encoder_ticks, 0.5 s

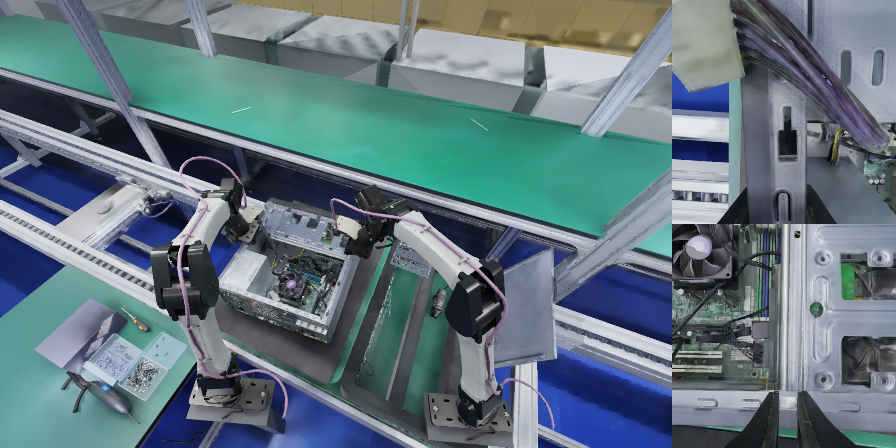R joints 35 119 113 -61 -20 -35, 366 21 198, 10 49 -87, 97 -26 -3, 9. L joints 7 110 94 -62 5 22, 413 344 150, 22 -7 -97, -27 -96 0, 22. Camera -117 29 890, 64 4 -77, 7 -100 1
2452,3405,3334,1355,1823,1649,9,2128,3300,3121,1343,2110,2302,22

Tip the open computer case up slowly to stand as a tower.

2452,3405,3338,1353,1823,1645,9,2131,3274,3139,1362,2100,2306,0
